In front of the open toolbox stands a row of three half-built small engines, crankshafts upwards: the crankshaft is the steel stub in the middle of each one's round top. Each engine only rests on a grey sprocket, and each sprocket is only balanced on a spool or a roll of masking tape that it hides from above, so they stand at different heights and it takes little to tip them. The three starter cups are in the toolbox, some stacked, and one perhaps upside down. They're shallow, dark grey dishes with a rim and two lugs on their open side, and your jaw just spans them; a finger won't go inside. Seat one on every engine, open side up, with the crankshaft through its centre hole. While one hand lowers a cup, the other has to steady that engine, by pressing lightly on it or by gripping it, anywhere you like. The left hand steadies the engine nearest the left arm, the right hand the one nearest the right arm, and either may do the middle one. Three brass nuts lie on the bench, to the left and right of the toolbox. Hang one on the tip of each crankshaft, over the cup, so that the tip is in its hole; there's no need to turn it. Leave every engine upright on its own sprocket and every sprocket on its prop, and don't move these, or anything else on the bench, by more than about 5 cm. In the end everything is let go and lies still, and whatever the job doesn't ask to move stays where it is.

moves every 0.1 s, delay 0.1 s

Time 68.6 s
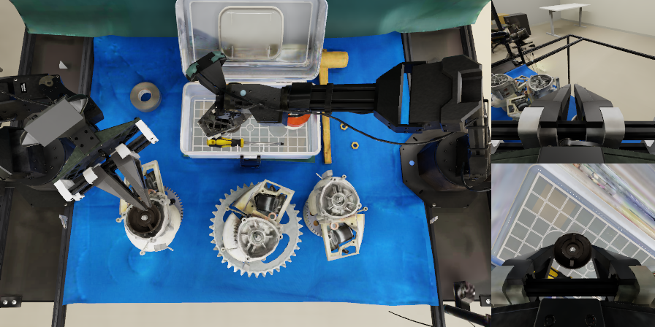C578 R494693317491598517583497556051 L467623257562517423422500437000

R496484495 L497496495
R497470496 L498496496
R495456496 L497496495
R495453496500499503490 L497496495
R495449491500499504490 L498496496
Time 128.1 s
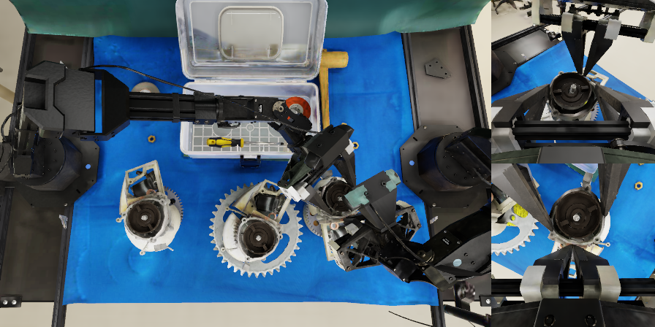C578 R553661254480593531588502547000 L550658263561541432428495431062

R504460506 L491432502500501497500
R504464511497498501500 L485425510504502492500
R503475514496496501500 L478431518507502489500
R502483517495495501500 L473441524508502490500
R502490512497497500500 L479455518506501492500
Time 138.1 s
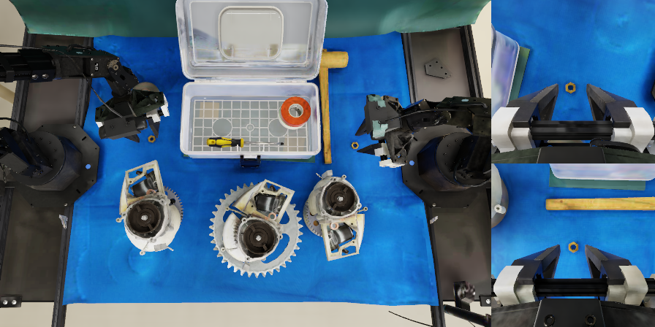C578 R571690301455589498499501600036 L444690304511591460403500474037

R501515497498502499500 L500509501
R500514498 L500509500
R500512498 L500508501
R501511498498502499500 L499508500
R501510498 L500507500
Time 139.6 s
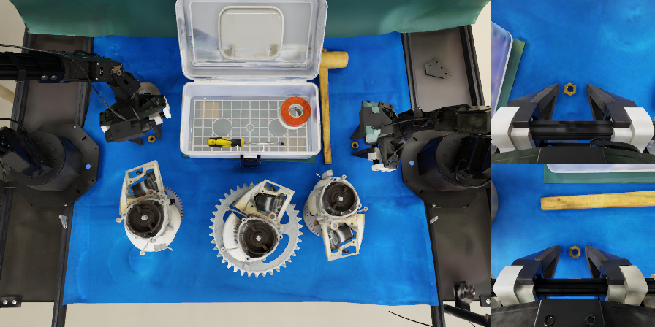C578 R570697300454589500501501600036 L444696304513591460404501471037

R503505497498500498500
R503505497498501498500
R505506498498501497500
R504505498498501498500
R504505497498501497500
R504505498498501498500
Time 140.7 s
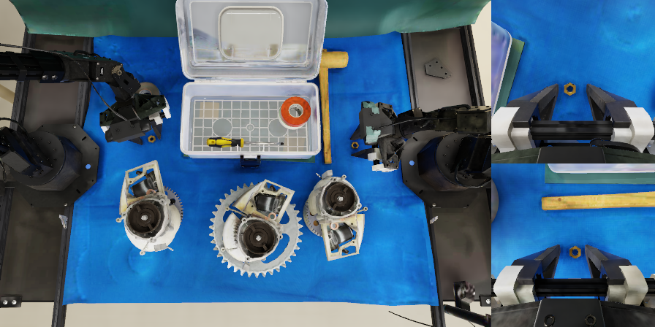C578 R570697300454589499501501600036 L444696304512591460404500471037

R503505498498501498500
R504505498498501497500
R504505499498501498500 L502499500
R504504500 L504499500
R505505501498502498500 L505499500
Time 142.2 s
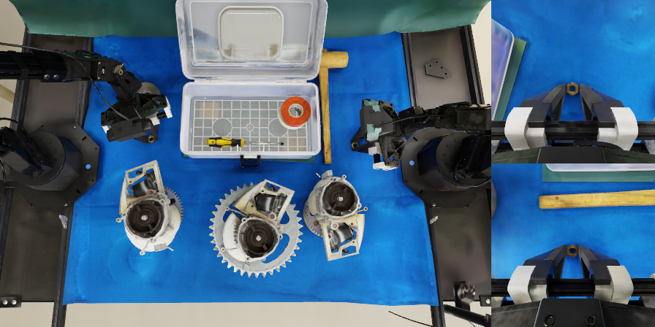C578 R570697301454589499501502600017 L445697304513591460405500470016

R503504498498501498484 L503498500501501499485
R504499498498501497490 L503492499
R504492498498501498490 L503485499
R500474495 L504468496
R495459493 L505454494
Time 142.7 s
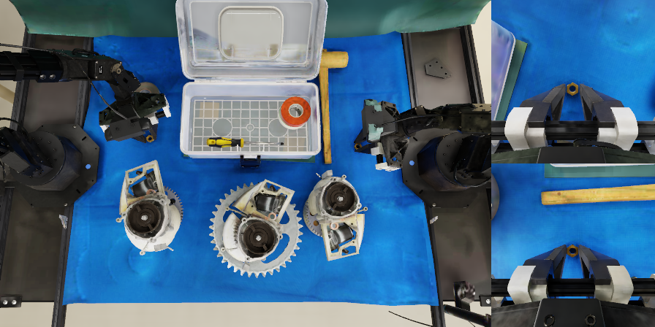C578 R572695300456590498502503600017 L444693304512591460405500470016

R488453485501494499490 L508443487501504499490
R485453478502489499490 L508439482500507500490
R481454473502483500490 L510437477501512499490
R479456470502479501490 L510436475501515499490
R479457469501478501490 L510435473501517499490
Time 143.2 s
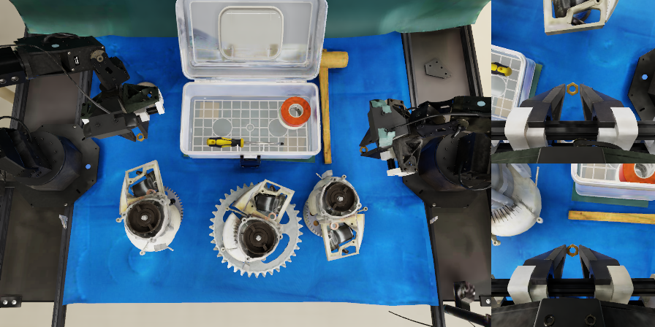C578 R567676292457590494489502599017 L446670297509591459402499478016

R478457468500478501490 L510435473500517499490
R478457468500478501490 L510436471500516499490
R478458467499478501490 L511437470501516499490
R477458466499478501490 L513442463501516498490
R477458466499478501490 L514446456501517498490
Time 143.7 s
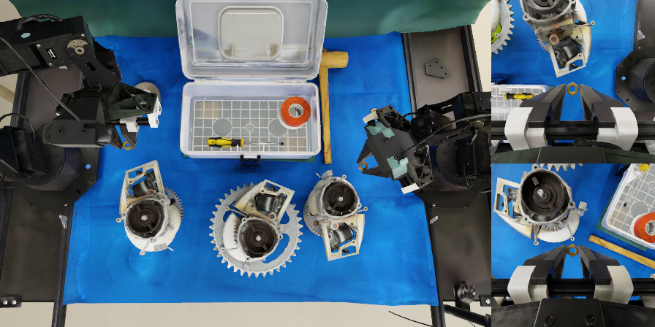C578 R560658279460590481457500590017 L450643285498591458400499503016

R480465469499484500490 L515465455500515499490
R483473474499489500490 L515481456500513499490
R485479477499493500490 L515490459500510499490
R487485484498496501490 L511493471500507499490
R489495488 L509498474499505498490
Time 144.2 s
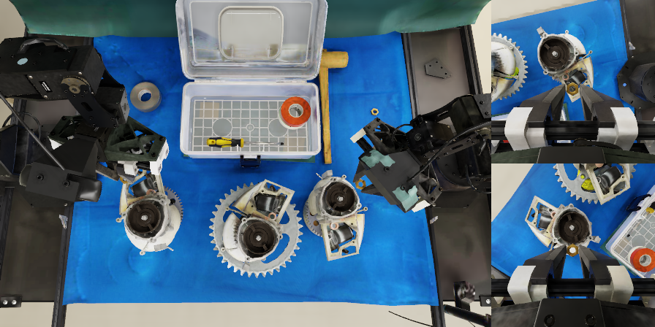C578 R553646268465590474439499579017 L454632268489591460403498523016

R490501490 L509502477499503498490
R490502490 L509503476499503498490
R492503490 L508503479
R493502492 L506500484
R495501494 L505501488
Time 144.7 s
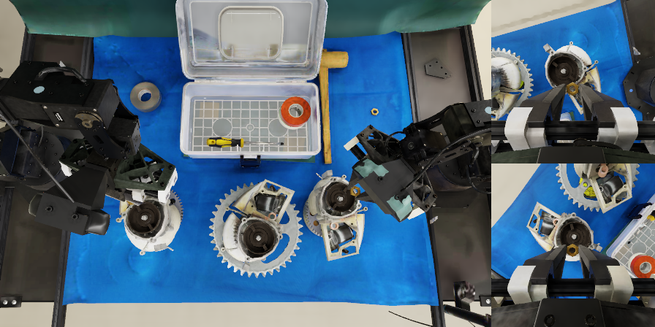C578 R551647266465590473438499578017 L457635260488591461404499527016

R496501496 L504502490
R496500497 L503505491
R497501497 L502505492
R497501496 L502506491
R497500496 L501506492
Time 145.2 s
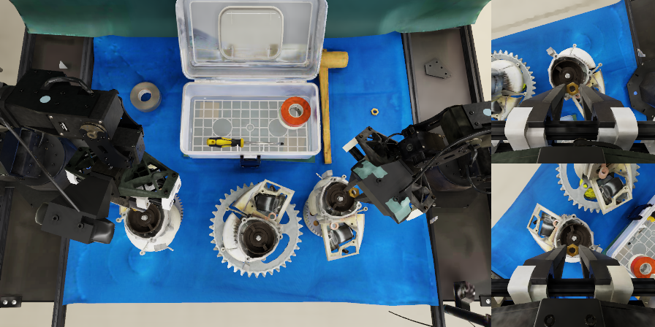C578 R551647265464589473438499578017 L458637258488591461404500527016

R497500497 L500504493
R497500496 L500500494
R497500496 L501499495
R497500496 L500499495
R497500496 L500498495
R497500496 L501498495
R497500496 L501498495
R497500496 L501498495
R497500496 L501498495
R497500496 L500498495
R497500496 L501498495
R497500497 L501498495
R497500497 L501498494
R497500497 L501498495
R497500496 L501498495
R494503494 L501499491
R490506492 L502500488
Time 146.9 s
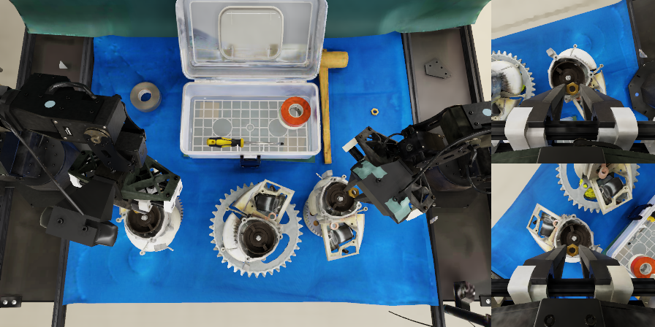C578 R550647265464589473438499578017 L458639257488591461404499527016

R492505492 L501500489
R491505493 L502501489
R491504493 L502500489
R491505492 L502500489
R493503493 L501499490
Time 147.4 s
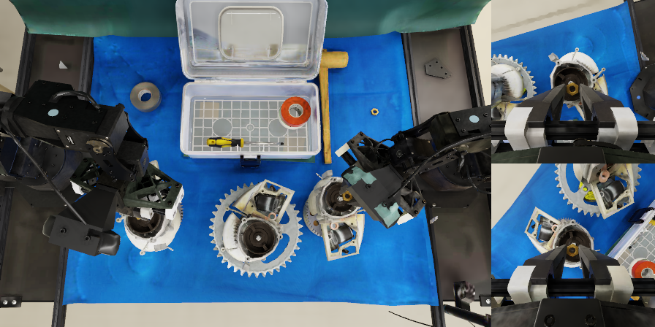C578 R548650264465590473438499578017 L459640254488591461404499527016

R495505495 L501500493
R495506496 L501501495
R496507496 L501501495
R498507496 L501499495
R498504495 L501499495
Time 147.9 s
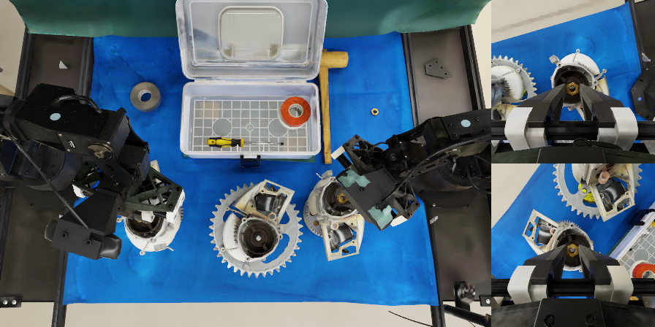C578 R547652263464589473438499579017 L459640254488591461404499527016

R499502495 L500499495
R499501495 L501499495
R499502496 L501498495
R498501496 L501498495
R498501496 L501498495
R499501496 L501498495
R498502496 L501498495
R498502496 L500498495
R499502496 L501497495
R498501496 L500497494
R498502496 L500497495
R498501496 L501497495
R498501496 L501498495
R499502496 L501498495
R499502496 L501497495
R498501496 L501498495
R498500496 L501497495
R499501497 L500498495
R498500498 L501497495
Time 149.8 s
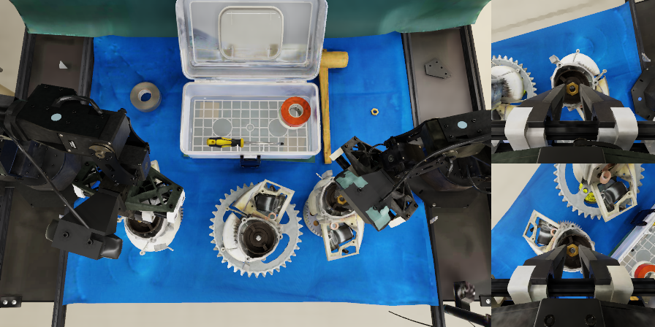C578 R547653263465589473438500579017 L459641254488591461404499527016

R499500498 L501498495
R499500498 L501498495
R499500498 L501498495
R499499498 L500498495
L501497495
L501498495
R499500498 L500497494
R499499498 L500498495
L500497495
L501498495
R500500501 L501499495
R500499504 L500499494
R500499503 L500499495
R500499504 L500498495
R500499503 L501500495
R500498502 L500502495
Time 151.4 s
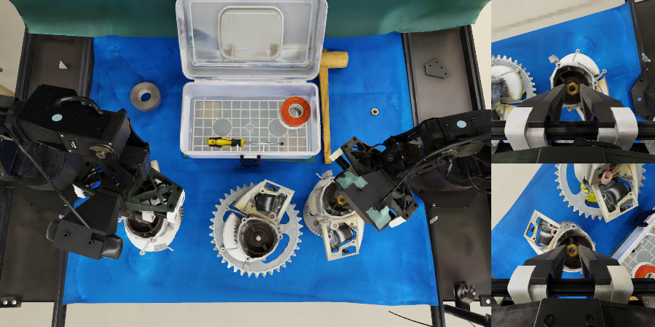C578 R547653263465589472438500578017 L459641254488591461404499527016

R500499502 L500503496
R500499502 L500505495
R500499503 L501502495
R499499502 L501501496
R499499502 L501498495
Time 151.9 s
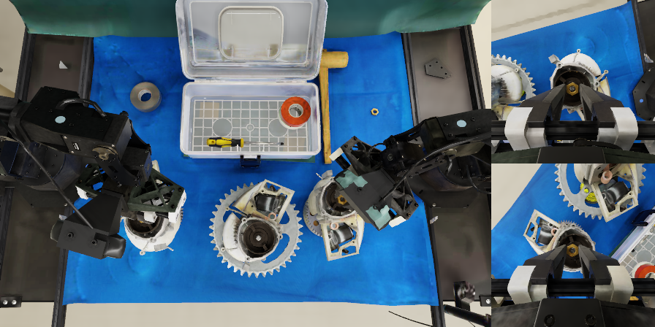C578 R547653263465589472438500578017 L459643253489591460403499526016

R499499502 L500499495
R499499501 L500498496
L500498496
R499499502 L500498496
R499498501 L500498496
R499499502 L501498496
R499499501 L500498496
L500498496
L500498495
L501498496
L500498496
L501498496
L501499496
L501499497
L501498496
R501501499 L500498497
R501501498 L501498496
R502505498 L501498497
R502507498 L500497496
R501509499 L501498496
R501509498 L500498497
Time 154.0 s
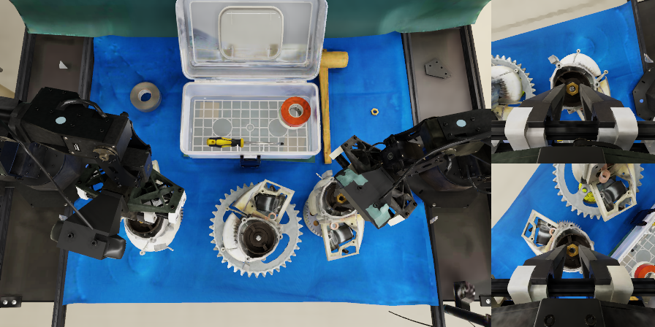C578 R546653263464589472438500579017 L459643253488591460404499526016

R501508498 L501499497
R502506498 L502498497
R502504498 L501498497
R502506498 L501498497
R501505498 L500498497
R502505498 L501498497
R502505497 L501498497
R502504498 L501498497
R502506498 L500499497
R502505498 L501498497
R502504498 L501498497
R501504498 L501498497
R502505497 L501499497
R501505498 L501498497
R502505498 L501498497
R501504498 L501499498
R502505498 L501497497
R502505498 L500498497
R502506497 L501497497
R502505498 L501498497
R502505498 L501499498
R502504497 L500498497
R503504497501499498490 L501498497
R503505498502498498490 L501499498
R504505498502496498490 L500498497
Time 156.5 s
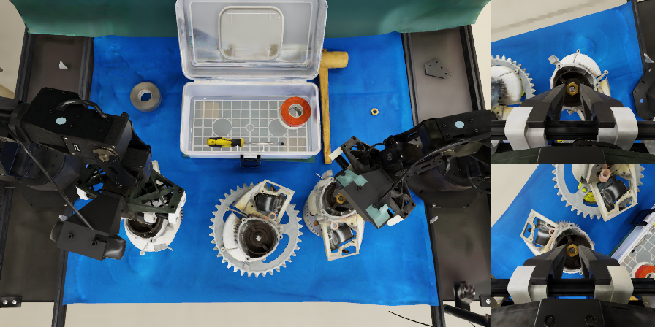C578 R546654263463589472438499579017 L459643253489591460404499526016

R505506499501496497490 L501498498
R504505499501497498490 L500499497
R503504498 L500498498
R502503498 L501498498
R502503498 L500498497
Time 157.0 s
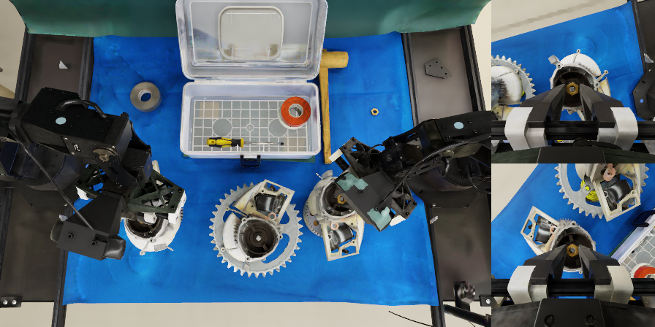C578 R547655263465589472436498576017 L459643253489591460404499526016

R502503499 L501498497
R502504499 L501498497
R502505499 L501499497
R502504499 L501498497
R502504499 L501498497
R502503499 L501498498
R502504498 L501498498
R503504498 L500498497
R502503498 L501498497
R502503499 L501498497
R502503499 L500498498
R502502498 L500498498
R502503498 L501498497
R503504498 L500499497
R502503498 L501498497
R502504499 L501498497
R502503499500500498514 L501498497499501499514
R502503499500500498511 L501498498499501499512
R502503499500500498508 L500499498500501500509
R501503498 L501499499
R502504498 L502498499
R502503499 L502498500
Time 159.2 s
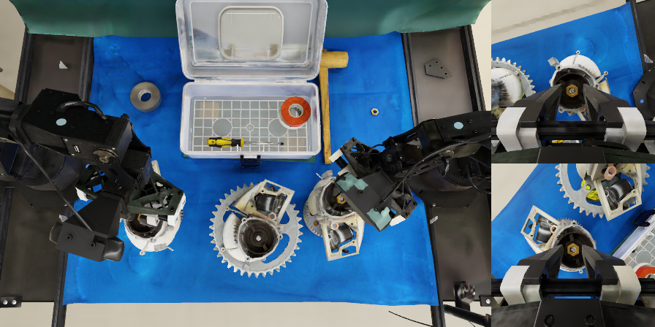C578 R547655263465590472435499576027 L459643252488591460404499527027

R502496499 L501492500
R501488499 L502485500
R501471499 L501471499
R500454500 L501458499
R507465511500501501500 L499460512500497499500
R513482524500503501500 L496467524500495498500
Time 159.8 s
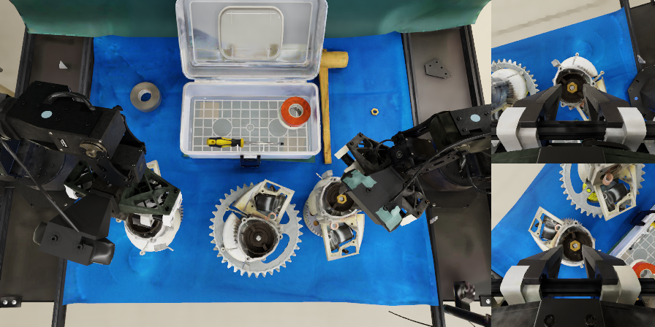C578 R549646263467590472435500576027 L458634253487591460404499528027

R510494520500503500500 L498478523500494498500
R510504517500510499509 L499486526500488498536
R511511515499517498509 L497490529500483498536
R513514517499521499506 L496491534500478499524
R512515521499523499500 L496494536500477499506
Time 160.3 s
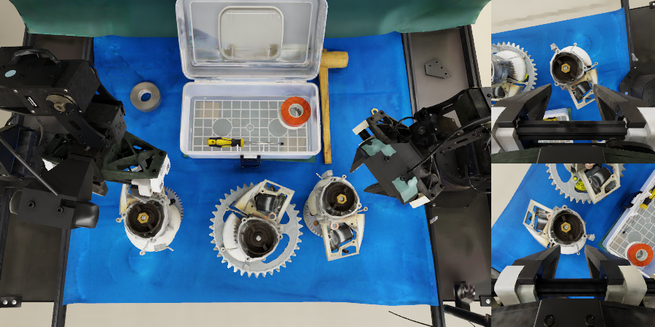C578 R553644272462590477447500585035 L457627263494591459401500514059

R512515521500522499500 L495496535500477499500
R512517522500523498500 L495497534499477499500
R511517521500523498500 L495496534499477500500
R512517521500522499500 L495497534499477500500
R512516521500522499500 L496497533500477500500
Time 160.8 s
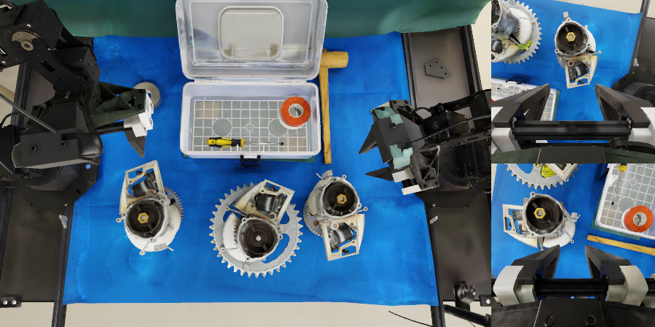C578 R559650281457590490481501598036 L454625278508591459402500481062

R513516522500522498500 L496498533500477500500
R512517522500522498500 L496498530500479500500
R512517522500523498500 L495498527500481500500
R512517522501523498500 L498499518500488500500
R513517522501522498500 L499500509500493500500
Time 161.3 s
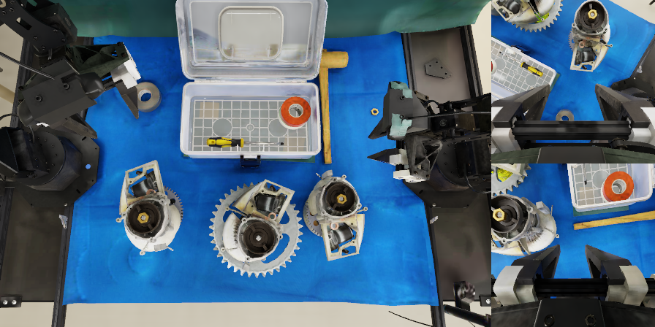C578 R565656290456590505517503599036 L452624290520591463411500454062

R513516522500522498500 L501501505500496500500
R513516522500522498500 L500500503
R513517522500522498500 L501501503
R513517522501522498500 L501500503
R513516522501522498500 L501501502
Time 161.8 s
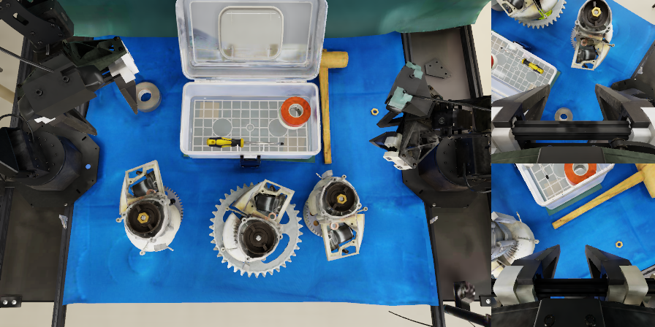C578 R570661299461590518550504587036 L452624291521591463412500452062

R513515522501522498500 L501500503
R514516523500523497500 L501500503
R514516523500522497500 L501500503
R514518523500522497500 L500501502
R514518522500522497500 L500501503
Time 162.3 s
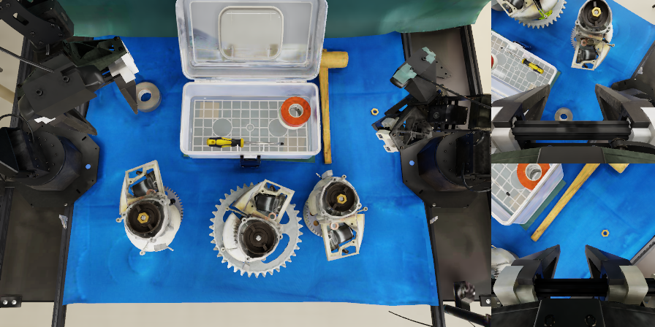C578 R576667308470591529577505564036 L452624291521591463413500452062

R514517522500523497500 L501500502
R514517522500522496500 L500501503
R516521523501518496500 L500501502
R517525525501513497500 L501500503
R512518517501507497500 L501500503
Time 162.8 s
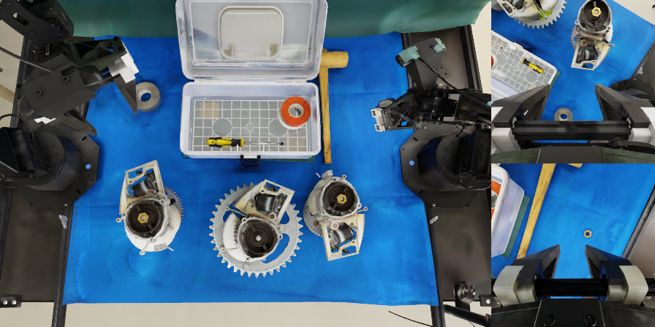C578 R582674317481591536593505536036 L452624291521591463413500451062

R509520512500503497500 L501500503
R507523508 L501501503
R508524509 L501501503
R508521507 L500501503
R506516505 L501500503
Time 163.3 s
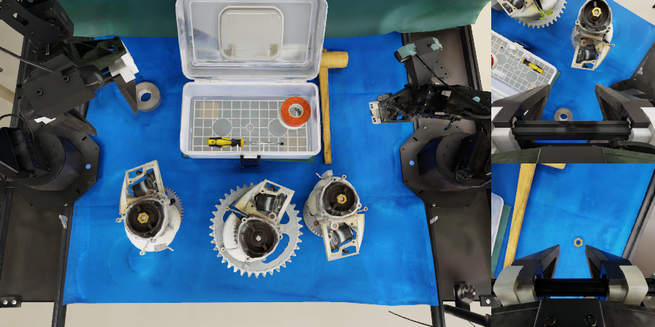C578 R585681322484591537595505531036 L452624291521591463413500451062

R506515502 L501501503
R503513501 L500501502
R505514500 L501500502
R504513500 L501500502
R504512500 L500501502
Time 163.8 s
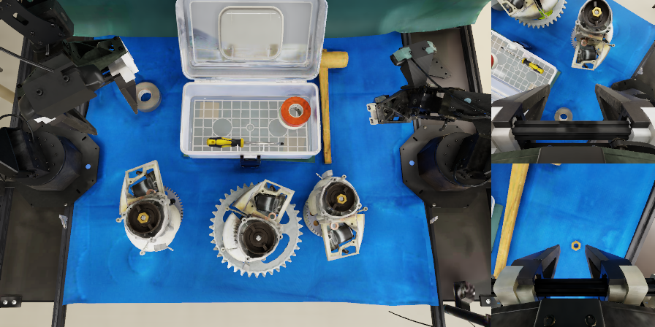C578 R585686323483591537595504532036 L452624291521591463413500451062

R504512500 L501500503
R504510500
R504507499 L500501502
R504505500 L500501502
R504505500 L501500502
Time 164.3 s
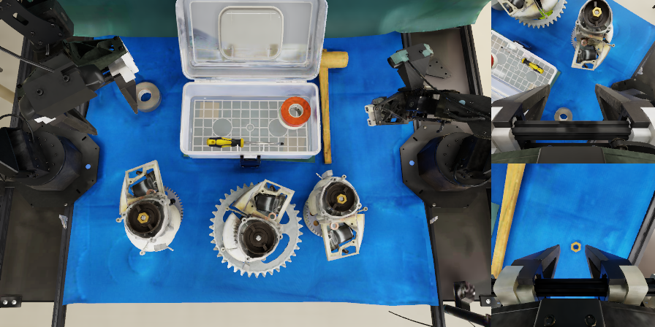C578 R585688323484591537595504532036 L452624291521591463413500451062

R504504500 L501501502
R505505499 L501500503
R504504499 L500501502
R505505499
R505505499 L501500503
R504504499 L500501502
R504503500
R504504500 L501500502
R504504500 L501500503
R504504499 L501500502
R503503499 L500500502
R504504499 L500501502
R506511497
R507516496 L501500502
R507516495
R505514497 L500500502
R504514497
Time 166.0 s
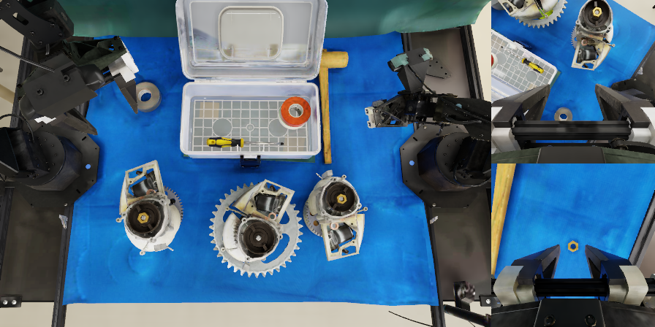C578 R586692323484591538595504531036 L452624291521591463413500451062

R503514498 L501500502
R503513498
R503511497
R504509497
R504509497500498498500
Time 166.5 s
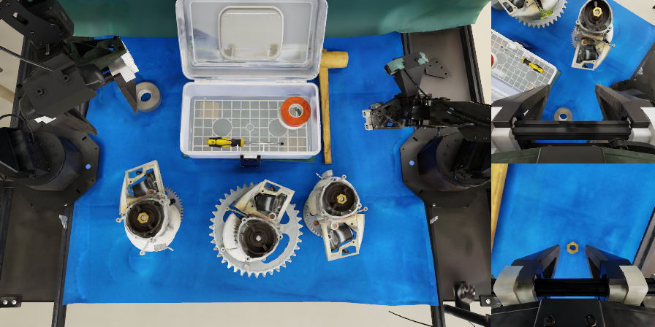C578 R586695323484591538595504531036 L452624291521591463413500451062

R504509497 L501501502
R504510497
R504508497500499497500
R504506497499499497500
R505506496499498496500
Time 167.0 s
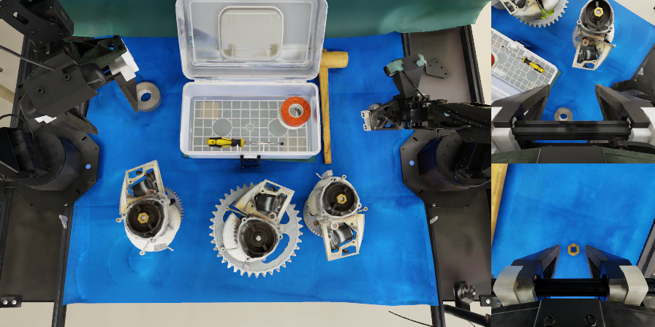C578 R586697323483591539595505531036 L452624291522591464413500450062

R505506496499499497500
R506506496499500497500
R506507496499499496500
R506506496499499496500
R506506496499499497500
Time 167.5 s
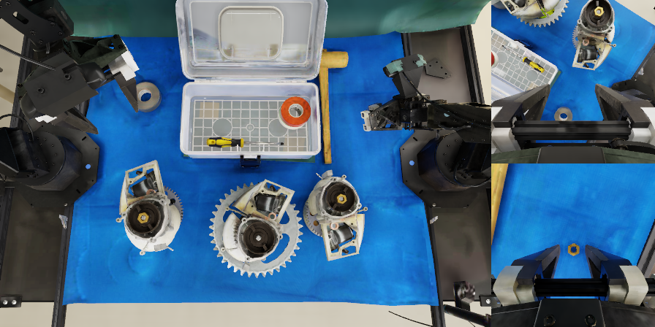C578 R586697323483590539595505531036 L452624291522591464414500450062

R506506496498500497500
R505506496498499497500
R506506496498500497500
R504505497
R505506496
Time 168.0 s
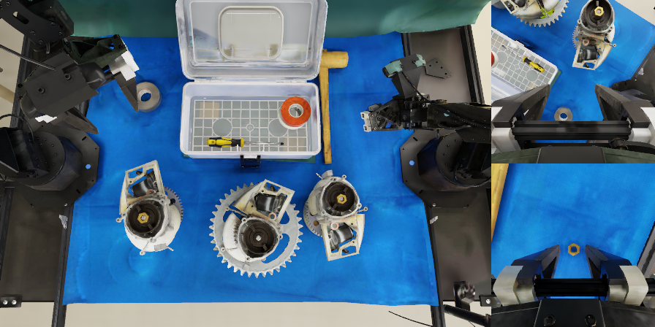C578 R586697323483591539594504533036 L452624291522591464414500450062

R505506496499501497464
R505506497499500497464
R504506496499499498478
R504506496499499498484
R504506496498499498484
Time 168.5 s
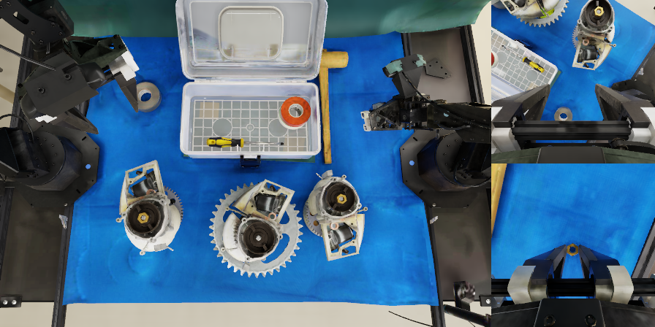C578 R586697323483591539595504531017 L452624291521591464414500450062

R505506496498500497484
R505499496499500497490
R505492496499500497490
R501475495
R494460494
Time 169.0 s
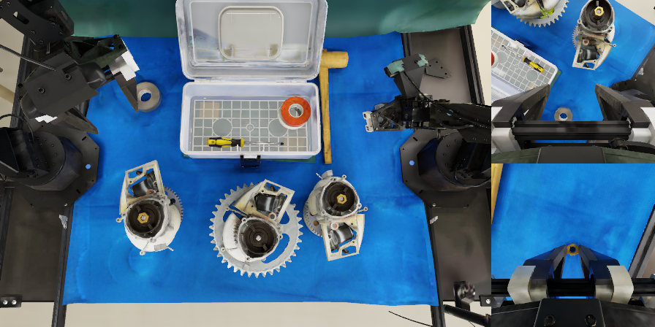C578 R587695322485591538595503531017 L452624291521591464414500450062

R485452489
R476449484499498500490
R470448479500497500490
R467448478500497499490
R466447478501496499490
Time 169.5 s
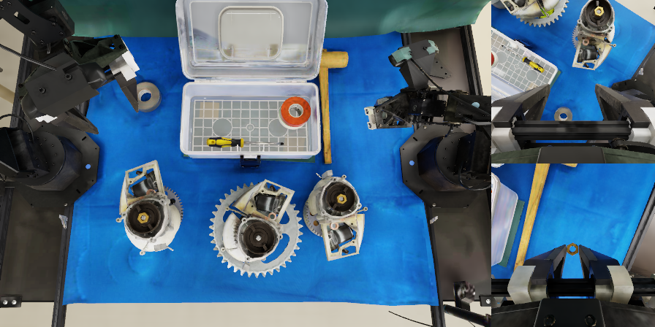C578 R579674317484592537594503533017 L452624291521591464414500450062

R466448478501496499490
R466448478501497499490
R465447478501497499490
R464449476501497499490
R463451475501497500490
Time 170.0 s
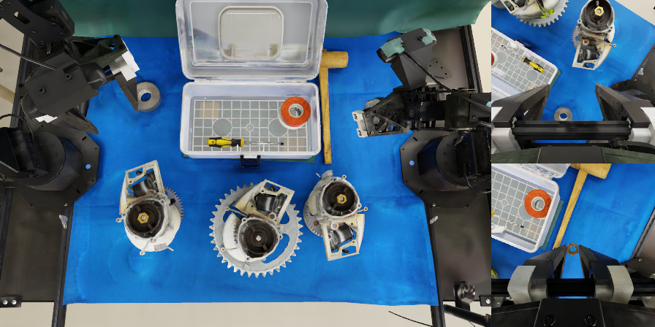C578 R564651306483592536593503538017 L452624291521591464414500450062

R462457469502496500490
R461460464502497500490
R464470465502497500490
R469478467
R472484470502498500490
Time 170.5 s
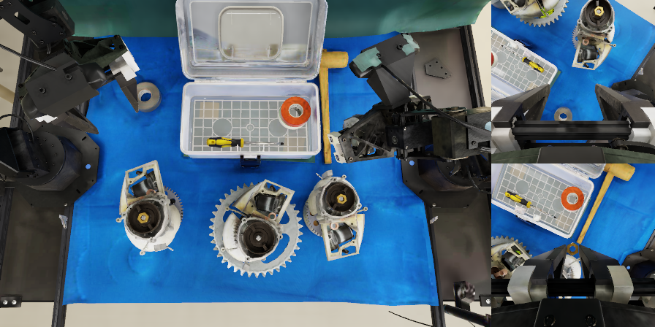C578 R548635292481592535591502542017 L452624291521591464414500450062

R481488480
R482492479
R478493475502500501490
R476494467502498501490
R483495476
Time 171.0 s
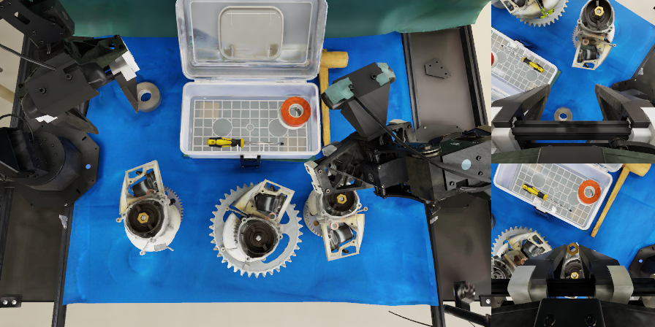C578 R538632280481592535590501544017 L452624291521591464414500450062

R483495477
R480495473501499502490
R476495468501498502490
R483495476
R484496477
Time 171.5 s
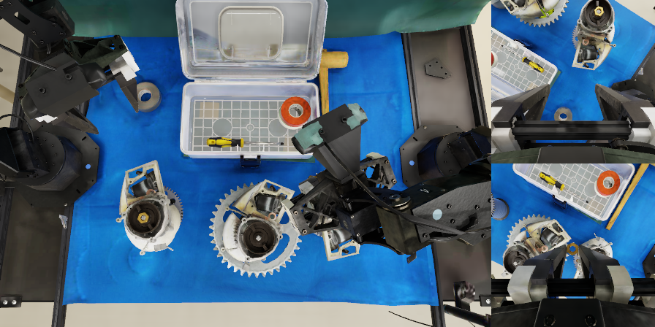C578 R530632268480592534588501547017 L452624291521591464414500450062

R480494473502499502490
R478494467
R485495474
R484494475501499502490
R481493474
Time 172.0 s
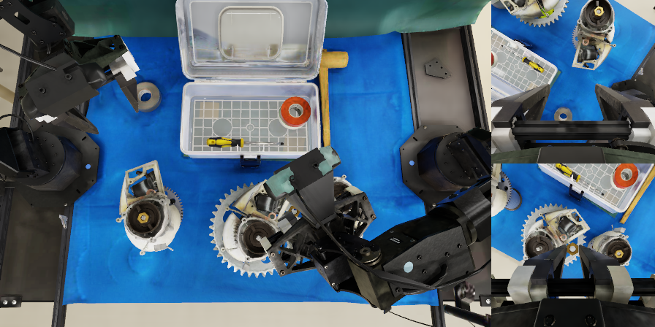C578 R522633256480592534587501550017 L452624291521591464414500450062

R480493472501499502490
R484496474
R487497479
R489498485
R492496488
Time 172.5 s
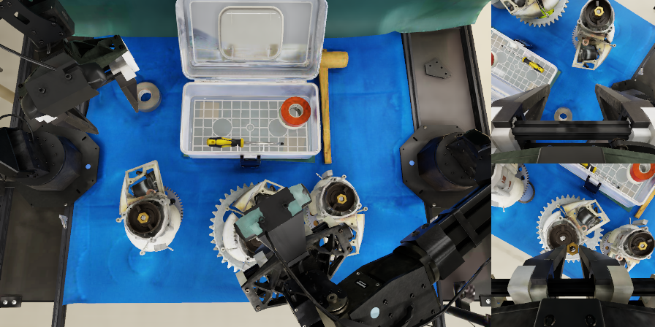C578 R514634246479592534586500551017 L452624291521591464414500450062

R495495491
R497496496501501503490
R498497498501501503490
R498499497
R498501498
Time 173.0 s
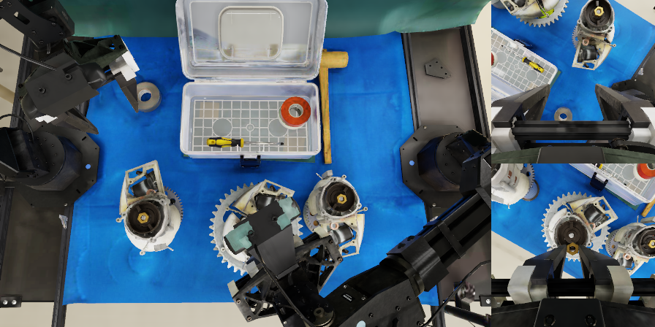C578 R511636243479592534586501551017 L452624291521591464414500450062

R499502499
R499502499
hold
R502497500
R502495501
